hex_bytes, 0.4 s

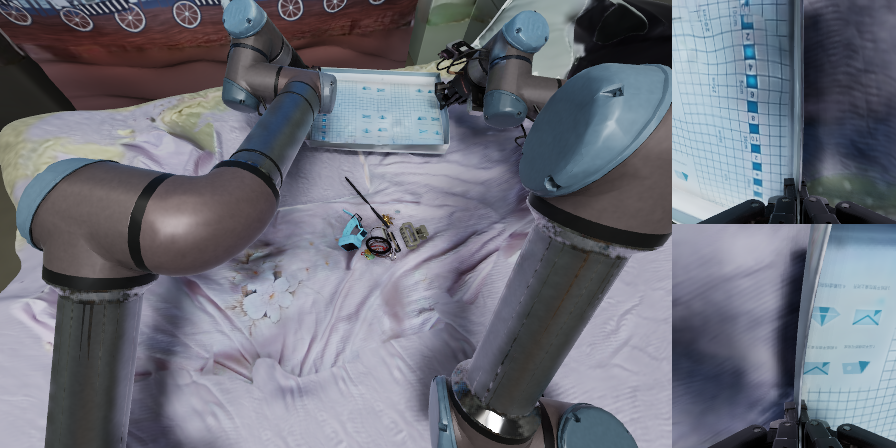R 290 702 670, -18 92 33, -98 -19 -2, 4. L -72 693 709, 34 88 32, -94 34 5, 3. Camera 785, 0 91 41, 100 0 0

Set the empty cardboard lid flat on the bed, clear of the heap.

80774D8378037FE808FFF81478189C800800800FFF
